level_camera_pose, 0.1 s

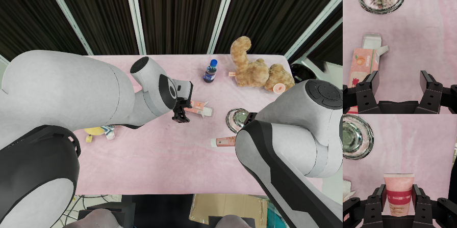R 258 609 154, -4 100 0, -2 0 -100, 35. L 78 725 298, 51 85 -11, -20 -1 -98, 56. Camera 825, 1 93 37, 100 -1 0
R564652288496600500498500400035 L519681324551585489480499402056

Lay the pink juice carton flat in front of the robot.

R564652288496600500498500400000 L523685334546588489477500403056
